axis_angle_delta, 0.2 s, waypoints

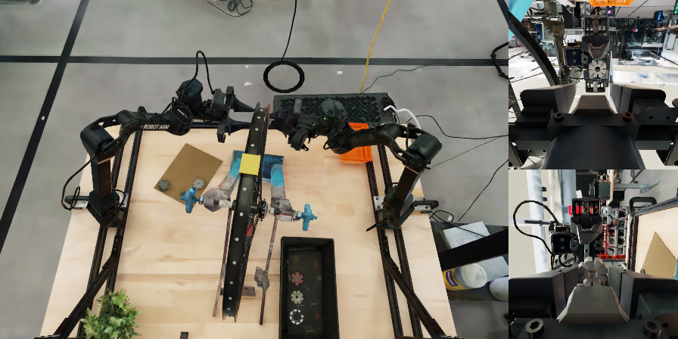R 264 -60 212, 15 99 0, 0 0 -100, 31. L 264 5 224, -14 -99 0, 99 -14 0, 47. Camera -290 -5 1033, 42 0 -91, 0 -100 1

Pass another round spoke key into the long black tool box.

right position: -4.1 -4.4 -0.9; rotation: -0.81 -0.36 0.47 8.7; gripper: 0.0
left position: -3.4 4.1 3.0; rotation: -0.35 -0.32 -0.88 0.1; gripper: 3.8
